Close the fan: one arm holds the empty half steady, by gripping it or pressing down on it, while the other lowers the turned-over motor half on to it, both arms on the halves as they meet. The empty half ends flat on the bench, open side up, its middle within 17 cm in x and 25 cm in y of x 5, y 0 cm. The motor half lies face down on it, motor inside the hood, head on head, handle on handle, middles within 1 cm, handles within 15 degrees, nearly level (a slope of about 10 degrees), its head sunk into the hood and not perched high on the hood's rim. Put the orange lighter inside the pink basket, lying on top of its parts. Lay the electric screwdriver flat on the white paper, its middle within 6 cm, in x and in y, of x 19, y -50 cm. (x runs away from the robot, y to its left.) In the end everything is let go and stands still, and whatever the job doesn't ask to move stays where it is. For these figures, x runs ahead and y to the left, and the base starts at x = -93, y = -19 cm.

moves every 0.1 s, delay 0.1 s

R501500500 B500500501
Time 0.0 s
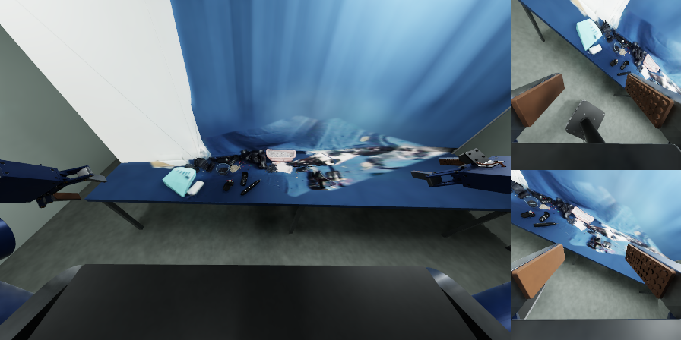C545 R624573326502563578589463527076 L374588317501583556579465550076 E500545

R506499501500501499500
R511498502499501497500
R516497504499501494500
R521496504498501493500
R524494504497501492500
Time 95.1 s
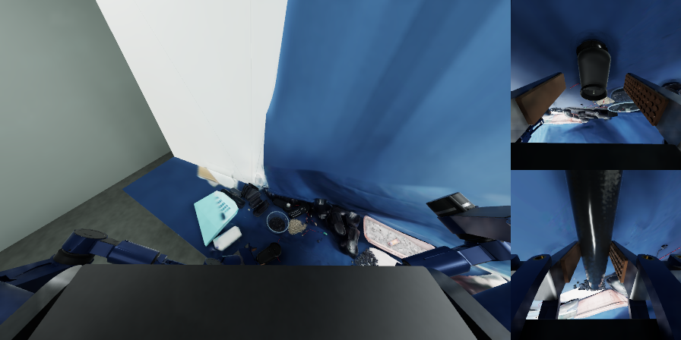C545 R602713279531590530463482591038 L508705303549583528452499588074 E500545

R552490500506488497490
R548486497505486497490
R541483495504486497490
R536482493503486496490
R528482493502487497490
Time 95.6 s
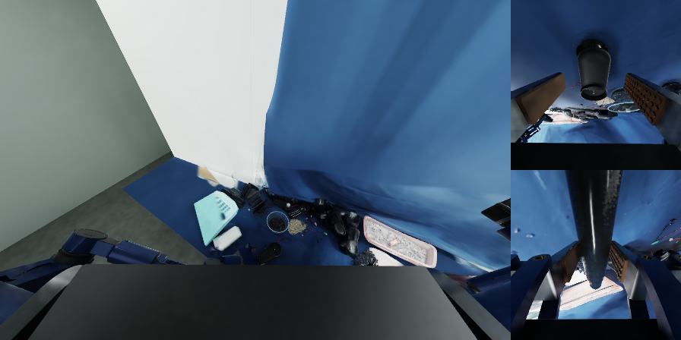C545 R625706279524585547441475577038 L508705303549583528452499588074 E500545

R522483491500488498490
R517486492500490498490
R512489494500493498490
R506494496500496499490
R502498498
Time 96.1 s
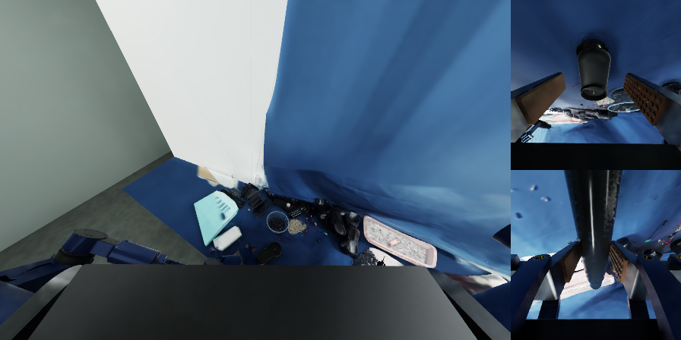C545 R634699276518584552427476564038 L508705303549583528452499588074 E500545

hold
hold
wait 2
R504503501500497500490
R514509504499491499490
R530516503497484497490
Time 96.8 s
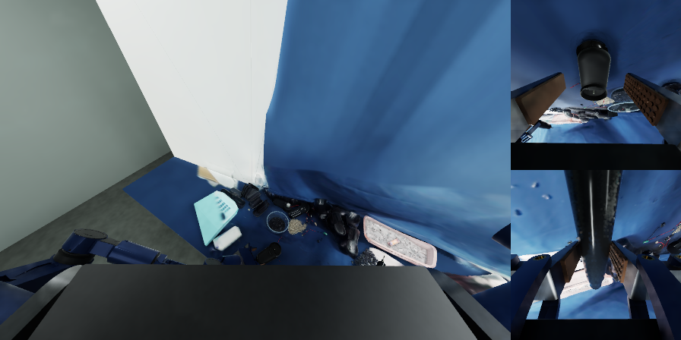C545 R635700276515584552424476561038 L508705303549583528452499588074 E500545

R545520498495479496490
R558519490492475494490
R569515482488474491490
R572509476486477490490
R564503478488482491490
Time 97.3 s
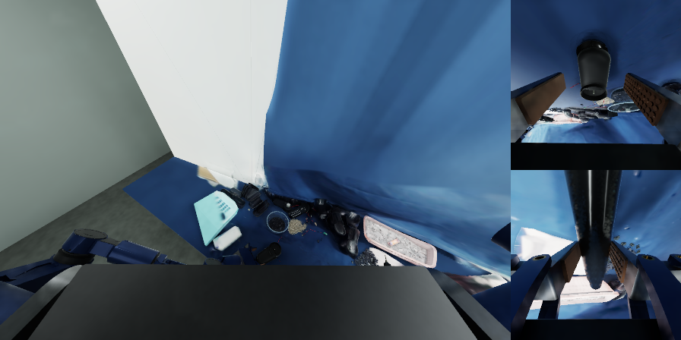C545 R662709271503591542404491526038 L508705303549583528452499588074 E500545

R542500485492489494490
R517499494497496498490
R503500499
hold
hold
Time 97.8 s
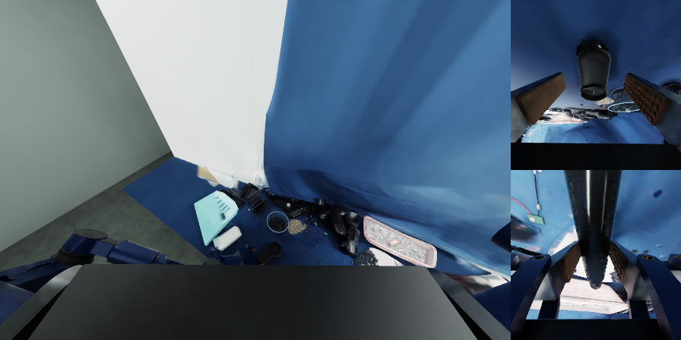C545 R676710265504594534401499513039 L508705303549583528452499588074 E500545

hold
R501503505
R502506510
R501504507
R500503506
R501504508
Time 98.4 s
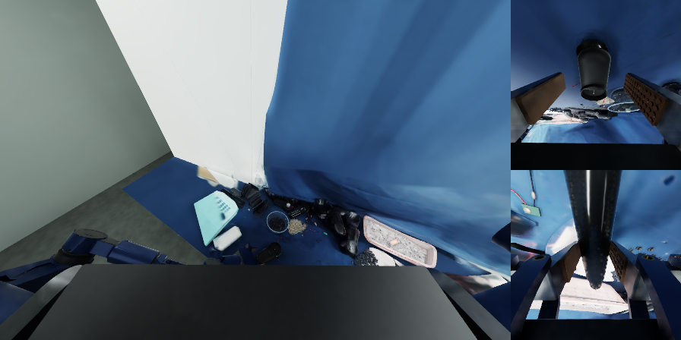C545 R677711268504594534401500513039 L508705303549583528452499588074 E500545

R501504508
R500504507
R500504507
R501504507
R501503505
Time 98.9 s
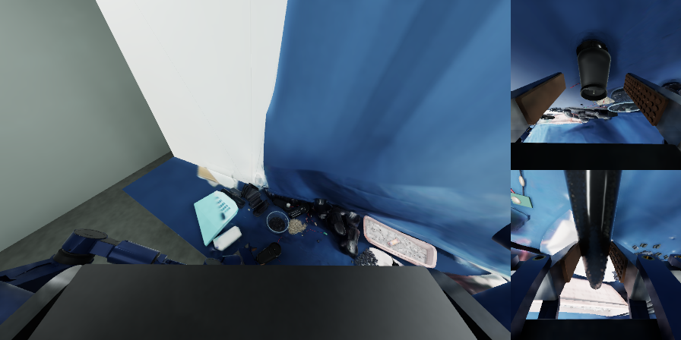C545 R678713272504594534401500513039 L508705303549583528452499588074 E500545

R500503505
R500503504
R500503504
R501503504
R500503503
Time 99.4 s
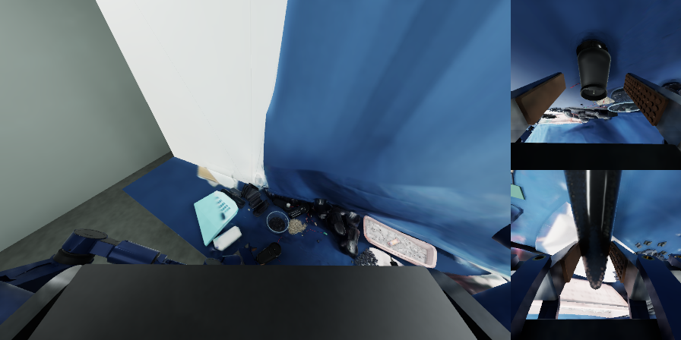C545 R678714274504594534401500513039 L508705303549583528452499588074 E500545

R500503503
R500502502
R500502501
R500502500
R500503501
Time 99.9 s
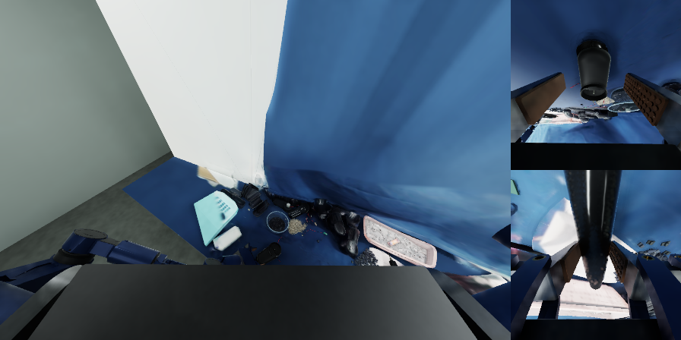C545 R678715275504594534401500513039 L508705303549583528452499588074 E500545

R500503501
R500503500
R500502500
R500502500
R500503500
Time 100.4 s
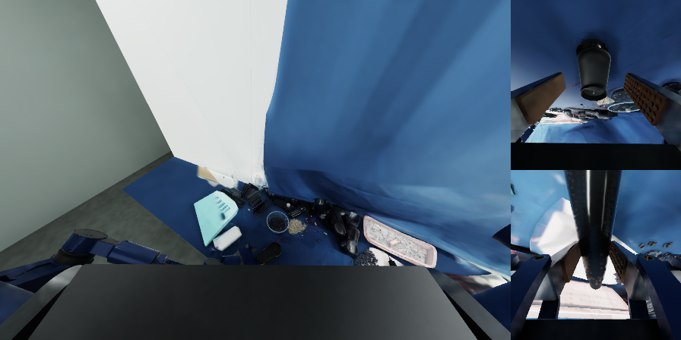C545 R678717275504594534401500513039 L508705303549583528452499588074 E500545

R500503500
R500503500
R500503501
hold
hold
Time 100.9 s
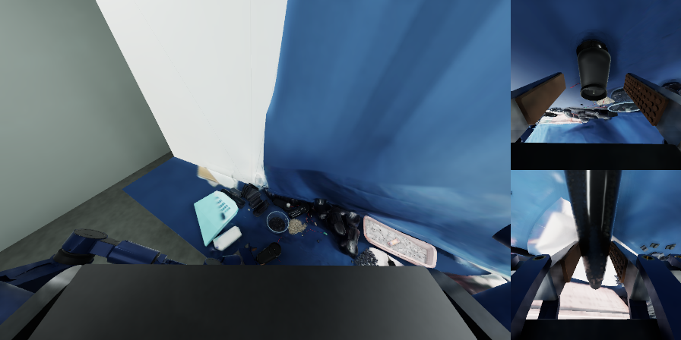C545 R678718276504594534401500513039 L508705303549583528452499588074 E500545

hold
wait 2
R500500500500500500523
R500500500500500500523
R500500499500500500518
hold
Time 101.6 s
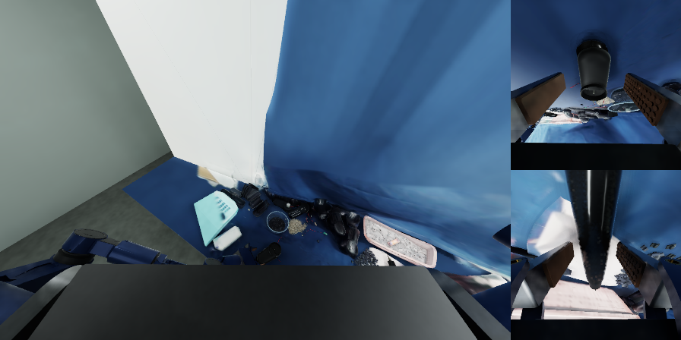C545 R678718276504594534401500513058 L508705303549583528452499588074 E500545

hold
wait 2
R500495500
R500489500
R501486500
R501486500
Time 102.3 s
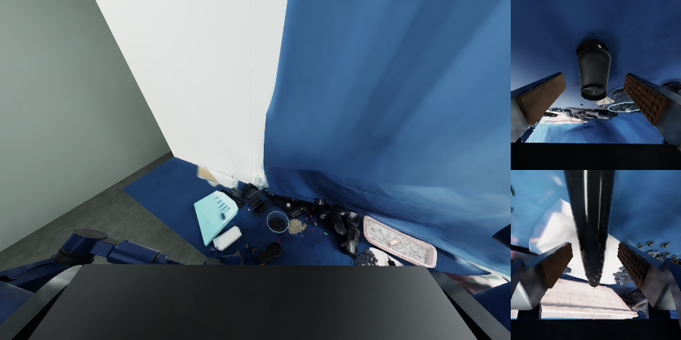C545 R678716275504594534401499513060 L508705303549583528452499588074 E500545

R501486500
R501486500
R501486500
R501487500
R501487500
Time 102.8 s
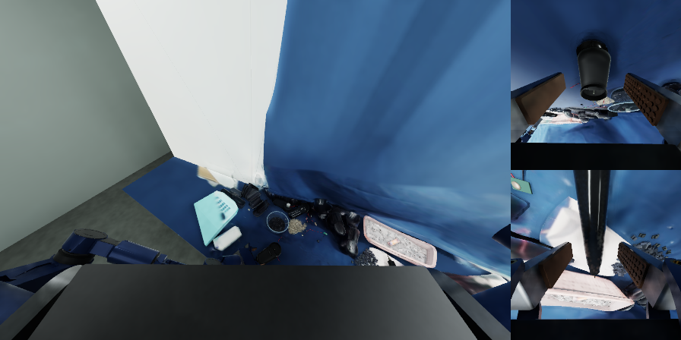C545 R678708275504594534401499513060 L508705303549583528452499588074 E500545

R500486500
R500486500
R501486500
R501492500
R501498500
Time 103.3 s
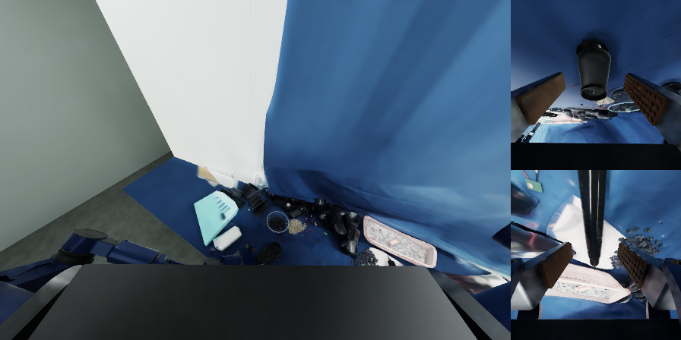C545 R678701275504594534401499513060 L508705303549583528452499588074 E500545

hold
hold
hold
hold
hold
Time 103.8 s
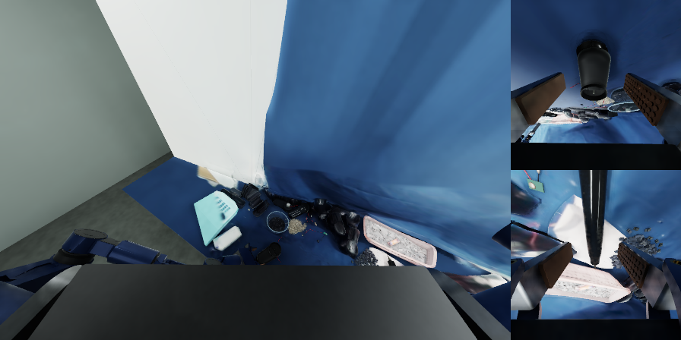C545 R678701275504594534401499513060 L508705303549583528452499588074 E500545

hold
hold
hold
hold
hold
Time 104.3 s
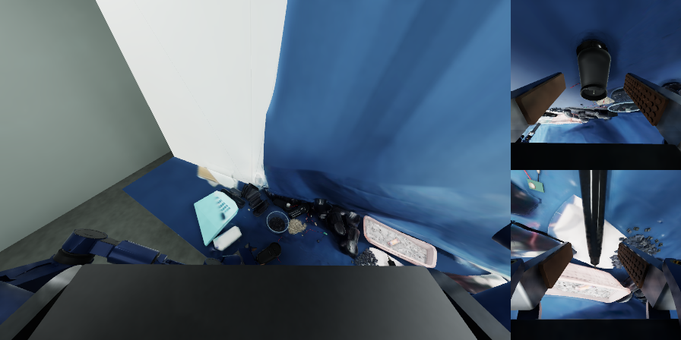C545 R678701275504594534401499513060 L508705303549583528452499588074 E500545

hold
hold
hold
hold
hold
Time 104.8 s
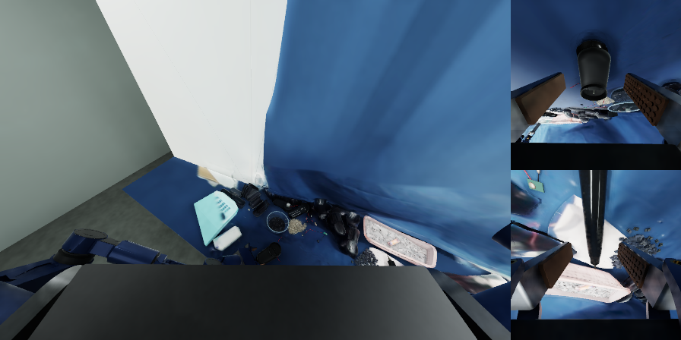C545 R678701275504594534401499513060 L508705303549583528452499588074 E500545

done
